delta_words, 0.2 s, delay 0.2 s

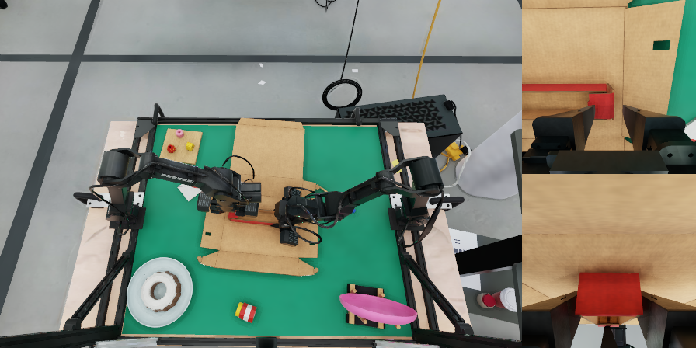R 39 998 276, -70 71 7, -10 0 -99, 45. L -107 965 292, 0 100 1, -99 0 11, 36. Camera 1012, -1 91 40, 100 1 0

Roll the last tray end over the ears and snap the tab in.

R right 0 close 5 L right 3 down 8 tipaway 0 close 11
